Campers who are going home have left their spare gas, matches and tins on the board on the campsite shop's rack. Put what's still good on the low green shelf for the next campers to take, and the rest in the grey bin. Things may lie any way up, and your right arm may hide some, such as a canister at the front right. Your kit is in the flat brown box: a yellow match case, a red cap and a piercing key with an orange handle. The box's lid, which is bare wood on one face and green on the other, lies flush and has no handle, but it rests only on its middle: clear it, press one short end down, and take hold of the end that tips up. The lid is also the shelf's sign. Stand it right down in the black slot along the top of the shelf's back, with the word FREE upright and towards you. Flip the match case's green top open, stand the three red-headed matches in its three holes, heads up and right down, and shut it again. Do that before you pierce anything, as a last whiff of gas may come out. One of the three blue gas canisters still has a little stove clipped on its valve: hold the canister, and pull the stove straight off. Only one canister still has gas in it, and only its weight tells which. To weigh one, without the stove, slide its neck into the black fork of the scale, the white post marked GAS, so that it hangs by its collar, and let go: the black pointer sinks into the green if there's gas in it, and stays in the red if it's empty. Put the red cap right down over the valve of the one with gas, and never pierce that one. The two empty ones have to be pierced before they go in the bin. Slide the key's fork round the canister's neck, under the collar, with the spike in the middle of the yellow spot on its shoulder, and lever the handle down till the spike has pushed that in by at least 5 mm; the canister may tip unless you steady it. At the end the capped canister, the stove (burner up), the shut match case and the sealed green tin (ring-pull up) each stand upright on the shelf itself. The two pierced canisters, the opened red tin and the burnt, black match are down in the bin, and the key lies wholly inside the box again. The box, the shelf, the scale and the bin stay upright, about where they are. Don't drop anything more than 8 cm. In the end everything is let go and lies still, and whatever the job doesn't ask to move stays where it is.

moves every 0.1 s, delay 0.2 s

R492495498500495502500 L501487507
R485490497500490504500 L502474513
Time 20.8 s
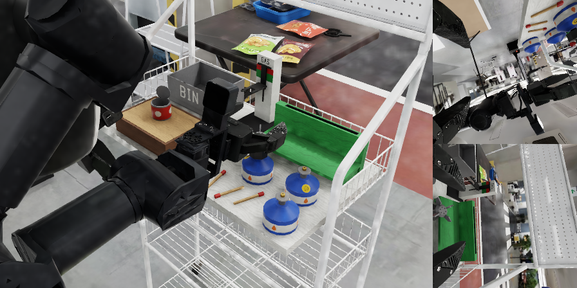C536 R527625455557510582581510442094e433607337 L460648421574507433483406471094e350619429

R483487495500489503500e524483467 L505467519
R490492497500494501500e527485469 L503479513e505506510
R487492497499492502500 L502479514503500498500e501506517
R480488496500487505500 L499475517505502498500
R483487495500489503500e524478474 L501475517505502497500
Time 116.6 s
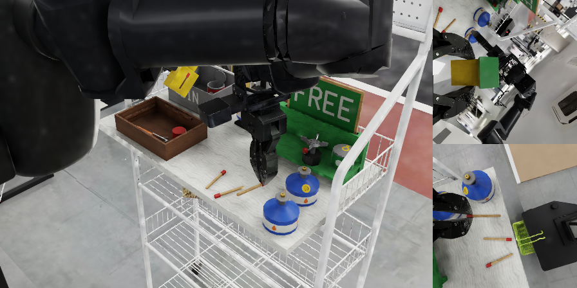C536 R525657438506600500450503586008e538549367 L485613469557498418440431460052e366593518

R490471518517491503494
R490471518517492503494
R490471517517492502494
R490471517517491502494
R489471517517491503494
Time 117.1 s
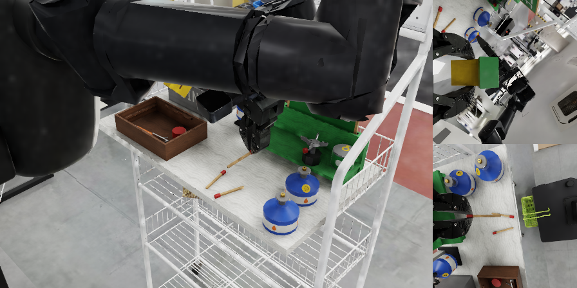C536 R519643447497595531438474574008e533551350 L485613468557497418440431461052e366593518

R491472517517492503494
R491472517517492502494
R491471516517492502494
R490471516517492502494
R491472516517492502494
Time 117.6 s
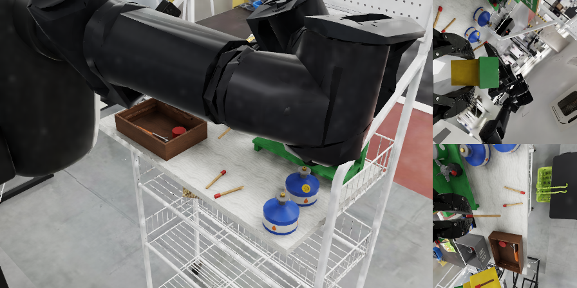C536 R513628456485580558430450551008e528555339 L485613468557497418440430461052e366593518

R490472516517491503494
R491472516517492503494
R493473516516493502494
R492472516516492502494
R492472516517492503494
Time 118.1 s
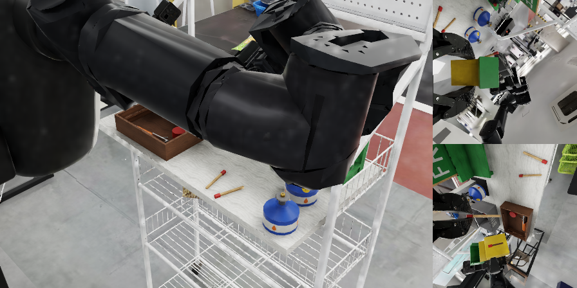C536 R506613465469557576427434520008e525557335 L485613468557497418440430461052e366593518

R493473516517492503494
R492476514516493502494
R496488508508496501494
R495490507507496502494
R494486509509495502494
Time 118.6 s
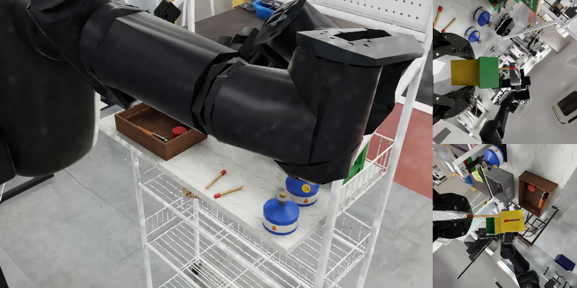C536 R501599473456531584430430489008e526557337 L485613468557497418440430461052e366593518

R495489509508496501494
R498493506505498501494
R496499504503499501494
R494501504503499500494
R492501504502499500494
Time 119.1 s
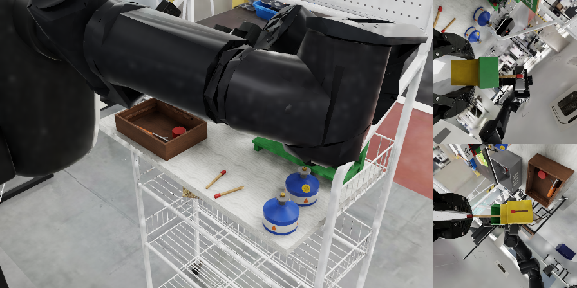C536 R498593476449519584433430475008e528555340 L485613468557497418440430461052e366593518

R492500504502499501494
R493500504502498501494
R493501503
R495501503502499500494
R496501502
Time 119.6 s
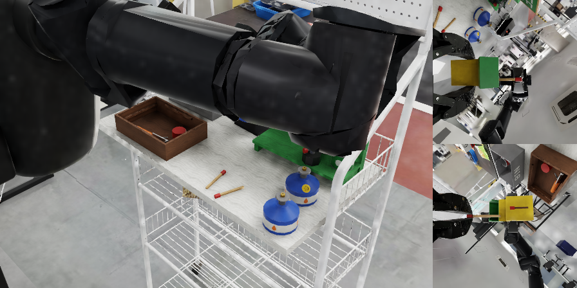C536 R495593478447515584434431471008e530554343 L485613468557497418440430461052e366593518

R498502501
hold
hold
hold
hold
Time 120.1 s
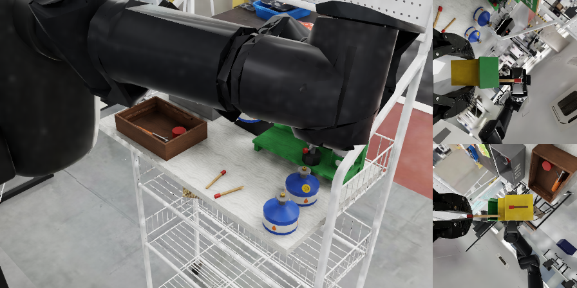C536 R493593479446513583435431469008e531554344 L485613468557497418440430461052e366593518

R499502501500498501494
R498502502501495501494
R499503501500497500494
R500504499
R498505497
R497505497
R497504497
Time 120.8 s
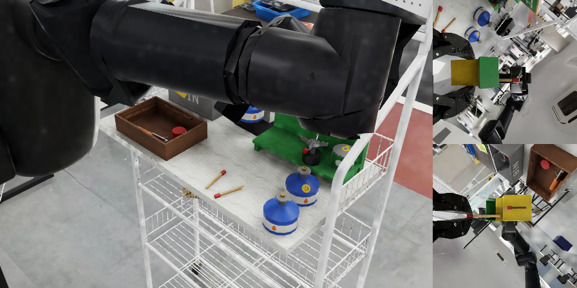C536 R492594479443513581436431466008e532553347 L485613468557497418440430461052e366593518

R497504497
R496505497
R496506497
R494507496
R493508495
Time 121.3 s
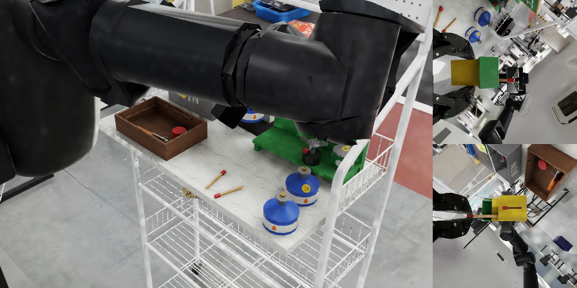C536 R491596478443512581436431466008e531554346 L484613468557498418440430461052e366593518

R493508494 L501498501
R496505496
R497504498
R497504497
R496505496
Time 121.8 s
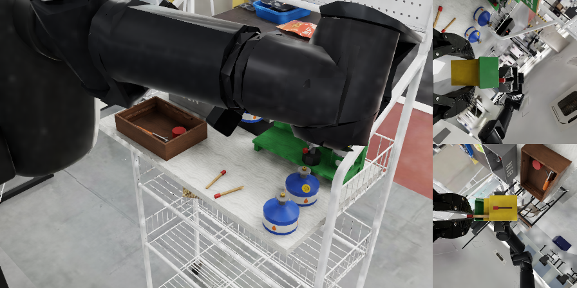C536 R489599476443513581436431466008e531555345 L485613468557497418440430461052e366593518

R496506496
R496505497
R496505497
R496505496
R497505497
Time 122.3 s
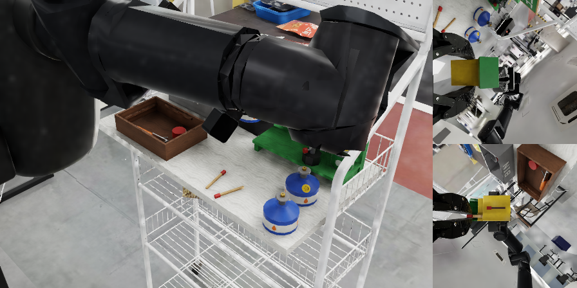C536 R487601475443513581436431466008e530555344 L485613468557497418440430461052e366593518

R499502499
hold
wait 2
R499500500500500500514
R499500500500500500507
hold
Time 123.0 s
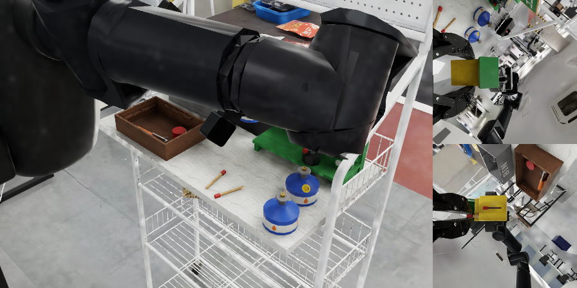C536 R486603474443513581436431466008e530556344 L485613468557497418440430461052e366593518

hold
hold
hold
L489497503497497496490
L478493507494494491490
L475496506493494492490
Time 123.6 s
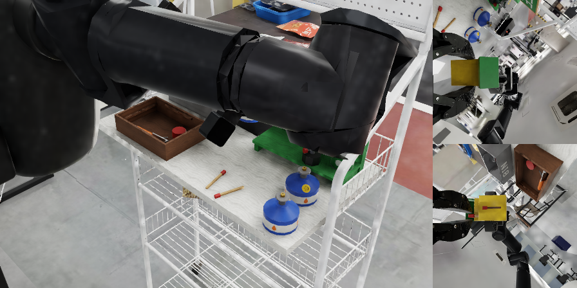C536 R486603474443513581437431466014e530556343 L484612469557496418439431461052e364593517

L480497504494495494490
R508502490499500500507 L486497503496496496490
R515503481497501499507 L491499502497497497490
R516508485493503497505 L496499501
R512512491490503495500
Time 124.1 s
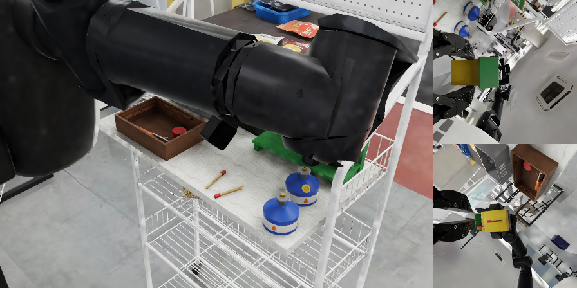C536 R487604470443514581437430467017e529557341 L475609471563481424434436461052e353594514

R508516495487503494500
R505519498485504493500
R503520498485503493500
R503520498485503494500
R504521499485504494500
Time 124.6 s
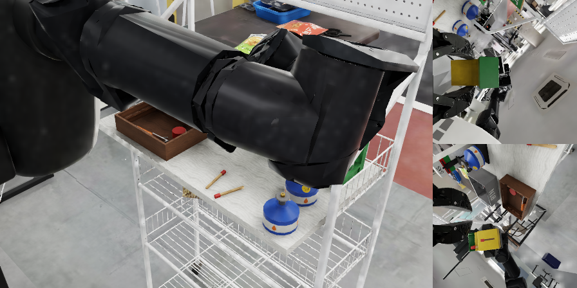C536 R493614466452539578428432490020e526557337 L474609471563480425434436461052e352594513

R503522498485503493500
R503522498485503493500
R504521498485503493500
R504522498484503494500
R505522499484504494500
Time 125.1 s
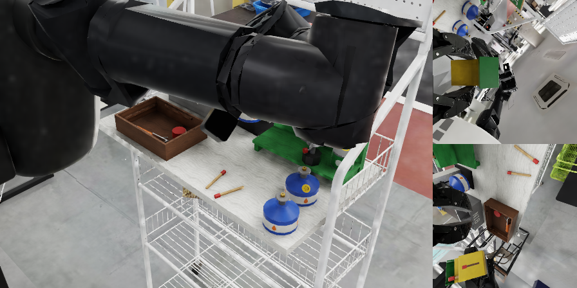C536 R496627465464566566420442514020e531552346 L474609471563480425434436461052e352594513

R506523499485504493500
R505524497485504493500
R505524497484504494500
R505524498484504494500
R507524498484504493500
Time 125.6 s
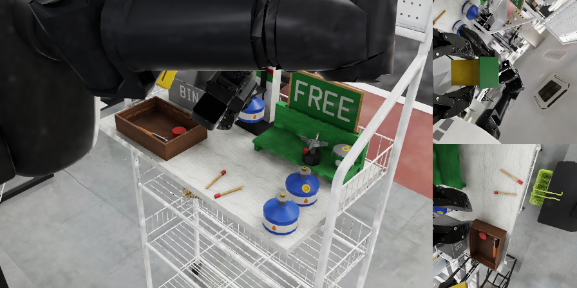C536 R499640463478587545416460536020e537545363 L474609471563480425434436461052e352594513

R506525497484504494500
R506523498485504494500
R505520499487504495500e497494541
R504515500490503496500e496496532
R505512499492502496500
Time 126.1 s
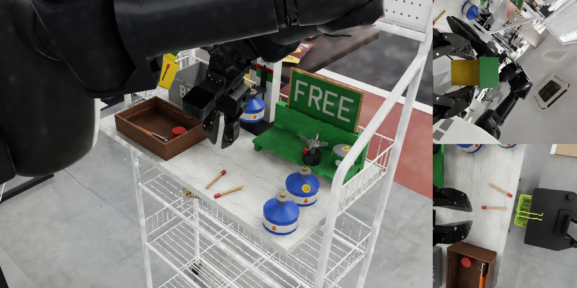C536 R501652462491598519415483550020e538542386 L474609471563480425434436461052e352594513

R503510499494502497500
R502508500495502498500
R502507500495502498500
R502506500496501498500
R501506501496501499500
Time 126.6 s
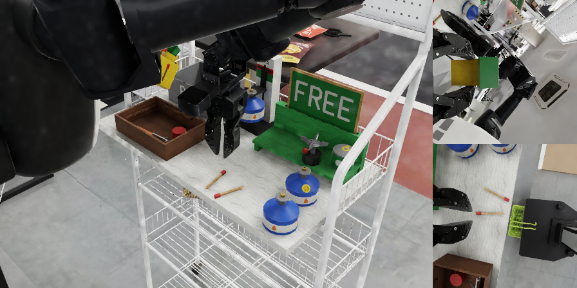C536 R503658461498600506417495555020e537541398 L474609471563480425434436461052e352594513

R501507500495501498500
R501505500497501499500
hold
hold
hold
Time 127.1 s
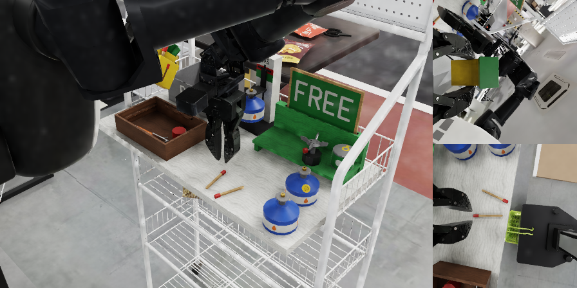C536 R504661461501600499418501557020e535543404 L474609471563480425434436461052e352594513

hold
R500509500
R500519498
R500520497
R500516499
R500510501
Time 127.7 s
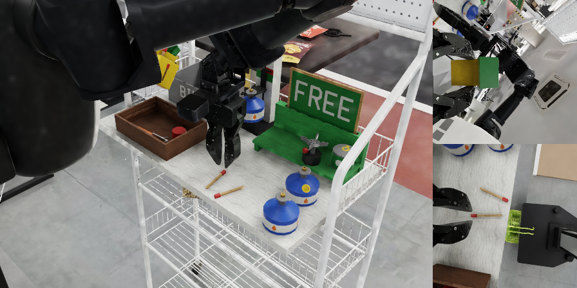C536 R504666460500600500418500557020e535545404 L474609471563480425434436461052e352594513

R500505500
R500502500500500499492
R501501501500500499492
R500501500500499500483
R499501499500499500486
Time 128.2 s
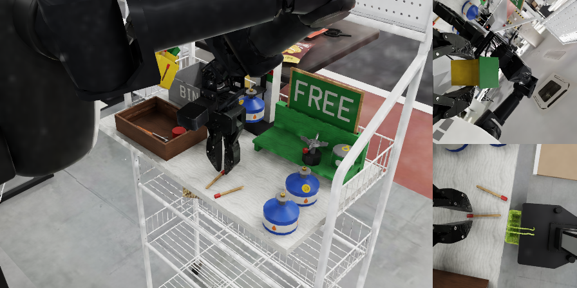C536 R504669460500600500418500558017e535547406 L474609471563480425434436461052e352594513

R500501500500500500493
R500501500500500500494
R500501499500500500494
R500500499500500500494
R499486501502499501494
R498472503504498502494
R497462509509496503494
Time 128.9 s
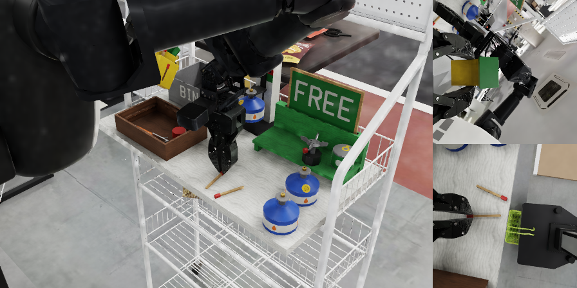C536 R504669460500600500418500557007e535546405 L474609471563480425434436461052e352594513

R494461512512495505494
R493462513514494507494
R493461514516493507494
R493461513516494506494
R492461513516494507494
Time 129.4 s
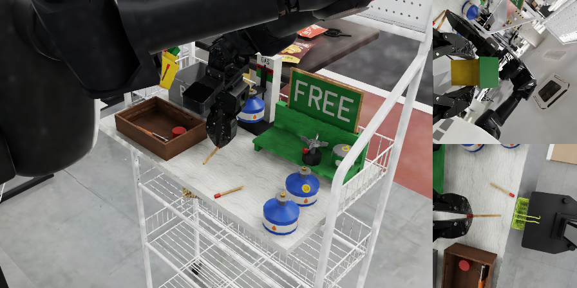C536 R502651465490598518414483548007e538540391 L474609471563480425434436461052e352594513

R492460514516493507494
R493460514516493506495
R493460514516493506495
R493461513516493507495
R493461513516494507495
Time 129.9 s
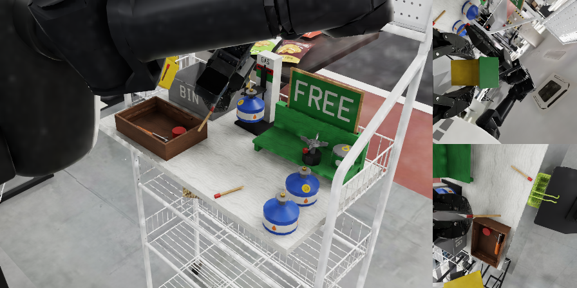C536 R497632472474587543413460529007e538539373 L474609471563480425434436461052e352594513

R494461512516494506495
R493461512516493506495
R494461513516494507495
R494464513516494507495
R496467513516494506495
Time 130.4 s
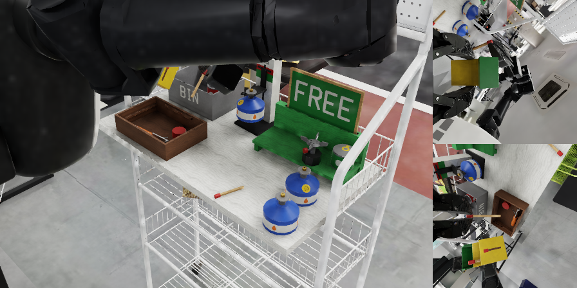C536 R493612478457566561418443504007e536542362 L474609471563480425434436461052e352594513

R495473512516494506495
R495477512516494507495
R494482511514495507495
R494484512513495506495
R493492508509496504495
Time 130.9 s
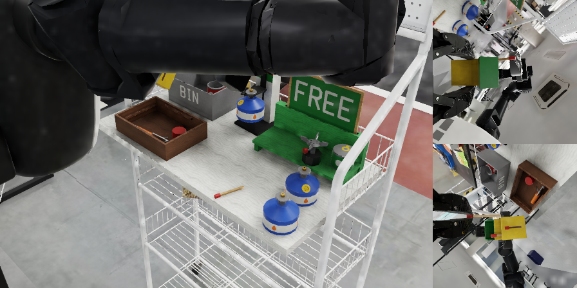C536 R489597484442540571427436476007e536545359 L474609471563480425434436461052e352594513

R494501505504499502495
R494502503502499501495
R492502502502498501495
R493502502503499501495
R493502502502499501495
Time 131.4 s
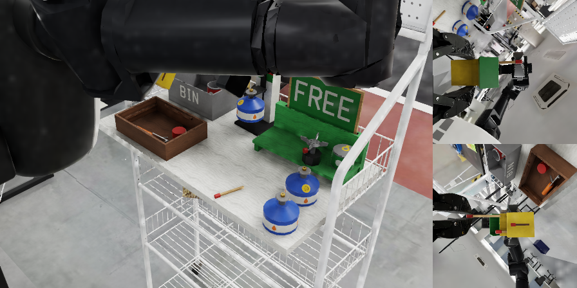C536 R486595488437528572432435466007e537547361 L474609471563480425434436461052e352594513

R494501500
R497500500
hold
hold
hold
